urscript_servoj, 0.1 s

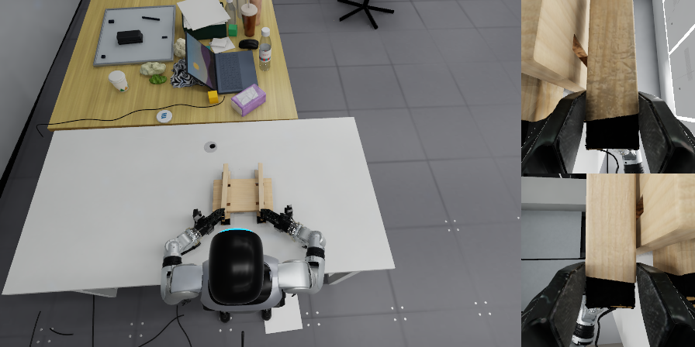R joints 0 -21 -10 14 82 67 25, 265 -75 61, 57 81 -12, -4 -12 -99, 36. L joints 4 23 3 9 -92 53 -19, 270 81 67, 66 -75 -8, 1 -10 99, 36. Camera -103 -40 1097, 46 -2 -89, -4 -100 1
servoj([0.0080, -0.3582, -0.1666, 0.2498, 1.4344, 1.1681, 0.4343]) # right
rq_move(145) # right
servoj([0.0762, 0.4099, 0.0520, 0.1592, -1.6048, 0.9302, -0.3237]) # left
rq_move(145) # left

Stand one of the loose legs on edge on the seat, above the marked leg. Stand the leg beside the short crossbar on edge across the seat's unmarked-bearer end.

servoj([-0.0029, -0.3436, -0.1443, 0.2585, 1.4038, 1.1416, 0.4669]) # right
rq_move(255) # right
servoj([0.0708, 0.3986, 0.0604, 0.1740, -1.5709, 0.9314, -0.3483]) # left
rq_move(255) # left
